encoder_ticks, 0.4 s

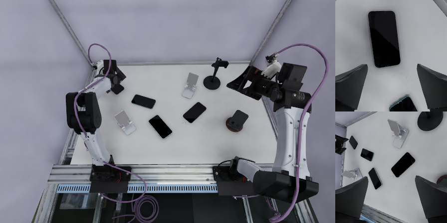R joints -16 65 76 -49 -36 15, 300 -280 309, 78 39 -48, 7 -83 -56, 90. L joints 0 115 84 -16 -23 -38, 519 349 95, 65 39 -66, 65 -73 21, 90. Camera -127 5 847, 50 2 -87, 0 -100 -2
1869,2790,2918,1492,1637,2219,90,2043,3353,3005,1869,1787,1614,90

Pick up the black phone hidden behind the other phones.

1869,2790,2918,1492,1637,2219,90,2054,3486,3190,1763,1704,1634,90
